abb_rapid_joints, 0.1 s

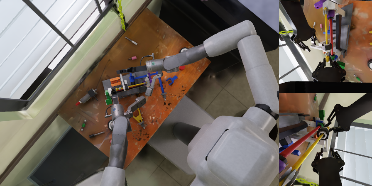R joints 73 40 -113 -90 -18 15 -19, 544 -10 174, 69 69 -24, 5 29 96, 33. L joints -97 43 121 -105 -8 22 -20, 511 79 160, 54 -39 -75, -58 47 -66, 15. Camera 368 78 1330, 3 -6 -100, -78 -62 1
T_ROB_R: MoveAbsJ [72.5,40.1,-112.6,-90.0,-17.6,15.0,-18.9], vmax, fine, tool0;
T_ROB_R: g_MoveTo 32.9;
T_ROB_L: MoveAbsJ [-96.9,42.8,121.4,-104.7,-8.1,21.5,-20.4], vmax, fine, tool0;
T_ROB_L: g_MoveTo 15.5;

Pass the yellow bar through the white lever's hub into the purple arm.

T_ROB_R: g_MoveTo 31.7;
T_ROB_L: MoveAbsJ [-95.6,44.6,121.5,-104.4,-7.9,18.4,-17.6], vmax, fine, tool0;
T_ROB_L: g_MoveTo 0.0;
